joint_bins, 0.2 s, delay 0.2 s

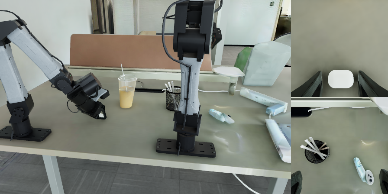R joints -13 78 99 -82 -6 -12, 286 -354 310, 50 0 -86, 2 -100 1, 98. L joints -69 84 28 -3 -25 -34, 173 61 14, 56 -27 -78, -46 -89 -2, 47. Camera -596 -260 454, 91 14 -40, 15 -99 0

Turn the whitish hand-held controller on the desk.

115 120 106 138 121 113 255 128 110 129 107 128 128 124
